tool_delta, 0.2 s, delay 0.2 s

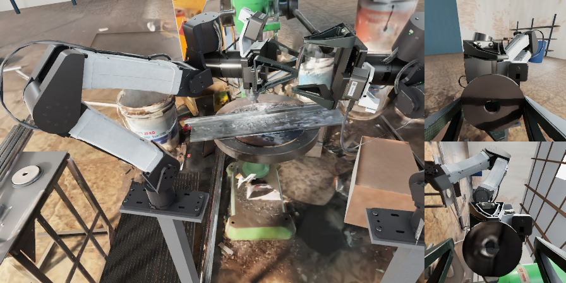R 147 239 505, -99 -13 5, 12 -99 -5, 97. L 130 238 518, 92 -5 -39, -39 -3 -92, 70. Camera 1065, -7 61 79, 99 11 0

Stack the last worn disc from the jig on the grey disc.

R505499490500500500501 L502500485501500499484
